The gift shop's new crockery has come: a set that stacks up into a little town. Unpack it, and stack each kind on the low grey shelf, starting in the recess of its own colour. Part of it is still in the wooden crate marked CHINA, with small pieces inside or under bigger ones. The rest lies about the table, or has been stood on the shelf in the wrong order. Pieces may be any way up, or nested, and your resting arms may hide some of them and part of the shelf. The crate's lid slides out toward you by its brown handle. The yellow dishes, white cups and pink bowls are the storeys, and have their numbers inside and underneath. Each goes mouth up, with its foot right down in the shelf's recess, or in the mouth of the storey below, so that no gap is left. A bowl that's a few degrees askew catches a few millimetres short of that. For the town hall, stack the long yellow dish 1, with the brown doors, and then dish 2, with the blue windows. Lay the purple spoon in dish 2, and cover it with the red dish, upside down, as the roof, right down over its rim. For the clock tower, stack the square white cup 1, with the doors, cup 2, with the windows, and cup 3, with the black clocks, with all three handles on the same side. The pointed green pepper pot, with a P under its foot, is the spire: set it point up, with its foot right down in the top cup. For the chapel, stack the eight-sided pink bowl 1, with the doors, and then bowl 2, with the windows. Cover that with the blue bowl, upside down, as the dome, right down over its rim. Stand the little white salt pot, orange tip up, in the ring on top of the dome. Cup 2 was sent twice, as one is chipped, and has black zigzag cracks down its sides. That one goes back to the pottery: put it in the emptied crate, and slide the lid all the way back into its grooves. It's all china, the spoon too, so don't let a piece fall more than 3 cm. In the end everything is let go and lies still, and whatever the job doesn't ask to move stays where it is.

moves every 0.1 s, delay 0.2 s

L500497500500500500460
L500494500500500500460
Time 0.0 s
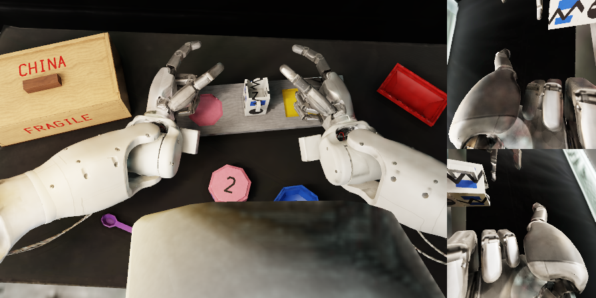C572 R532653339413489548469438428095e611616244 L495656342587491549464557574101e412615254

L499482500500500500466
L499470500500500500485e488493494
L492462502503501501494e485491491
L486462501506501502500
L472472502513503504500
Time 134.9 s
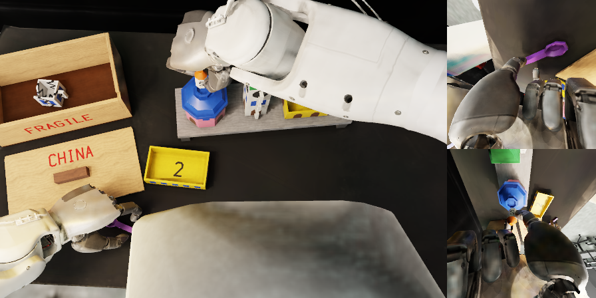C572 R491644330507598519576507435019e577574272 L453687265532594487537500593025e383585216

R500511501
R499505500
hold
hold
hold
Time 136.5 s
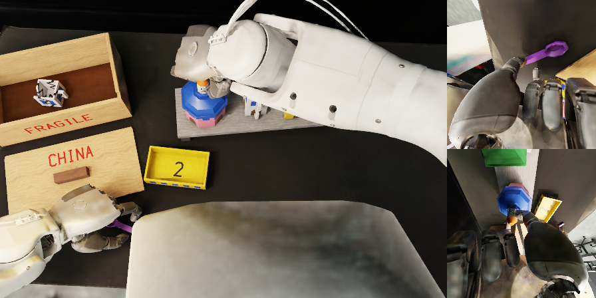C572 R491654330507598520575508434019e575579273 L453687265532594487537500593025e383586216

hold
R500500499500500500521 L498501500
R500500499500500500521 L496502501499500501500
R500500500500500500518 L498505501
L500506501
L501507500
L502507499
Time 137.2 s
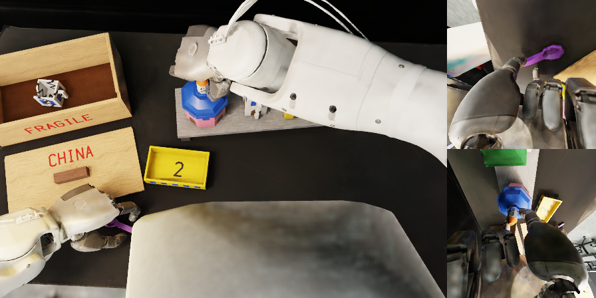C572 R491654330507598520575508434035e575579273 L452689266531594486537501593025e383586216

L502506499
L501506499
L500504500
L501502500
L501501500500500500474
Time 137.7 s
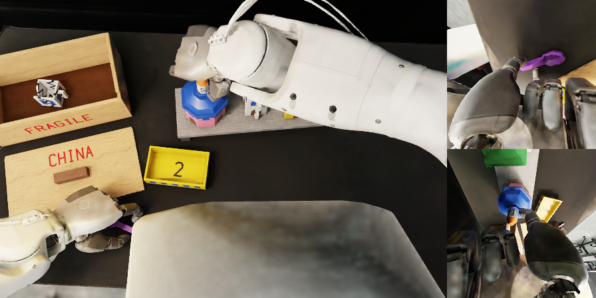C572 R491654330507598520575508434035e575579273 L452692265531594486537501593025e384588218

L500501500500500500474
L499500500500500500495
L500500500500500500495
L500500500500500500495
hold
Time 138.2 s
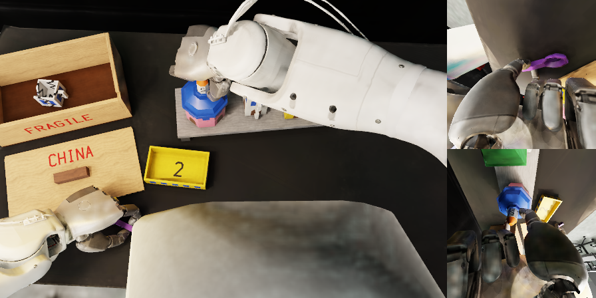C572 R491654330507598520575508434035e575579273 L453692265531594487537501593007e384588218

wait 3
R500496500 L500496500
R500491500 L500492500
R500482500 L503482503500499499495
R500476500 L505474506
R500483500 L514477517501495497495
R501493500 L524484527501492495495
R501498500 L531487534501490493495
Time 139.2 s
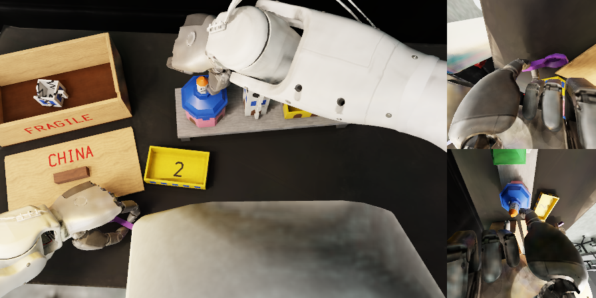C572 R491646330507598520575508434035e576576272 L455683269534593488533500594007e384586217

L534488537502489492495
L535488538502489493495
L535488538501489493495
L532490535501490493495
L529493531502491494495
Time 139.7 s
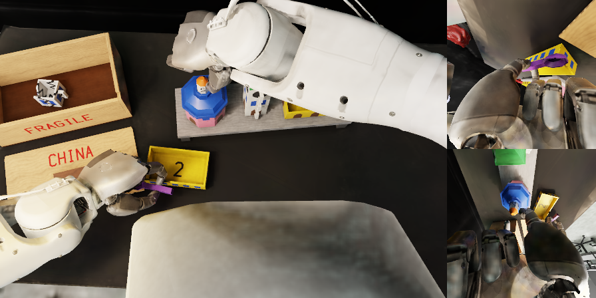C572 R491646330507598520575508434035e576575272 L473677288547588498513495599007e387594227

L519507520501495496495
L511519511500498498495
L505518504
L502512501
L500506500
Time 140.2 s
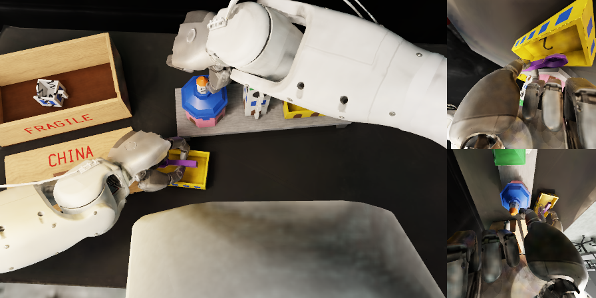C572 R491646330507598520575508434035e576575272 L482681298552585503504494600007e392602235

hold
hold
hold
L500501499
L500502498500499499495
L500504499
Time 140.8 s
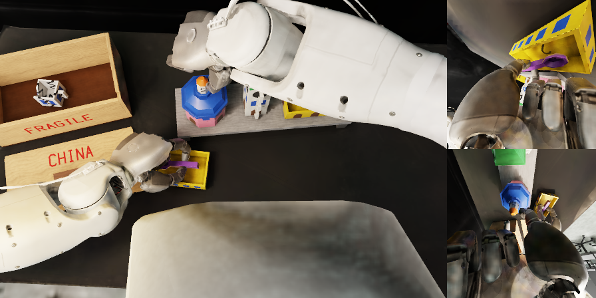C572 R491646330507598520575508434035e576575272 L482683297552585503504494600007e392603236

L499505500
L500503500
L500502500
hold
hold
